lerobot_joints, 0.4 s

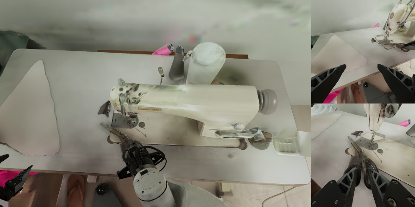R joints -73 -67 20 -117 58 39 -61, 332 82 26, 65 34 -68, 50 -87 4, 24. L joints 129 -75 -150 -121 -8 30 -71, 257 414 119, 76 -29 -58, -36 -93 0, 82. Camera 101 0 777, 50 2 -87, 4 -100 0
{"right_j1.pos": -73.1, "right_j2.pos": -66.7, "right_j3.pos": 20.4, "right_j4.pos": -117.0, "right_j5.pos": 57.7, "right_j6.pos": 39.0, "right_j7.pos": -60.9, "right_grip.pos": 29, "left_j1.pos": 129.3, "left_j2.pos": -74.8, "left_j3.pos": -150.4, "left_j4.pos": -121.0, "left_j5.pos": -7.9, "left_j6.pos": 29.6, "left_j7.pos": -71.0, "left_grip.pos": 100}

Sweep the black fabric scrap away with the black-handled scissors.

{"right_j1.pos": -73.2, "right_j2.pos": -66.9, "right_j3.pos": 20.5, "right_j4.pos": -117.3, "right_j5.pos": 57.9, "right_j6.pos": 39.2, "right_j7.pos": -61.1, "right_grip.pos": 0, "left_j1.pos": 129.3, "left_j2.pos": -74.8, "left_j3.pos": -150.4, "left_j4.pos": -121.0, "left_j5.pos": -7.9, "left_j6.pos": 29.6, "left_j7.pos": -71.0, "left_grip.pos": 100}
